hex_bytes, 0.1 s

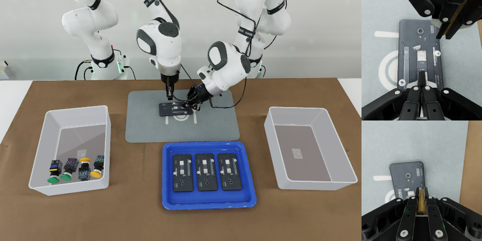R -33 794 701, -1 100 0, -1 0 100, 11. L 35 827 677, -62 78 4, -6 -11 99, 0. Camera 853, 2 81 58, 100 -2 0

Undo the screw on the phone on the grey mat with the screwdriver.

800800800800800800FFE800800800800800800FFF
